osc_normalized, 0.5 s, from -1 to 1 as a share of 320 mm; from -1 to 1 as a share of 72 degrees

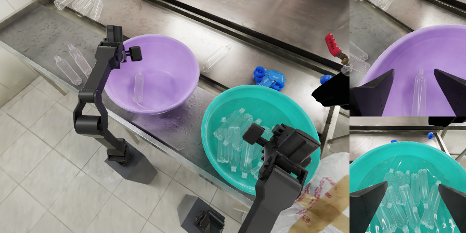R 358 -232 290, 77 0 -64, 0 -100 0, 86. L 357 491 224, 47 51 -72, 73 -68 0, 69. Camera 21 -53 840, 34 23 -91, 59 -81 1

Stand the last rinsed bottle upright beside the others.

[0.000, 0.000, 0.000, 0.000, 0.000, 0.000, -1.00, 0.029, -0.016, -0.071, -0.050, 0.086, -0.005, -0.61]
